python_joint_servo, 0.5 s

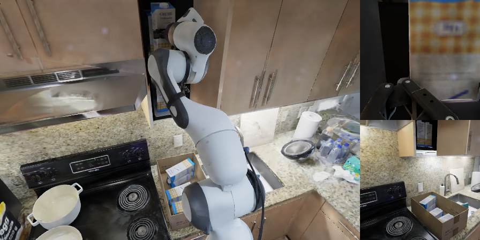R joints 22 -10 -16 -74 11 148 -11, 619 62 1026, 97 21 -11, -21 98 1, 67. Camera -253 157 1198, 81 -15 -57, -18 -98 -1
arm.servo_j([0.387, -0.169, -0.276, -1.290, 0.198, 2.585, -0.195])
arm.gripper.move(0.067)

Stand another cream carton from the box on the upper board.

arm.servo_j([0.373, 0.082, -0.340, -0.998, 0.321, 2.524, -0.235])
arm.gripper.move(0.028)
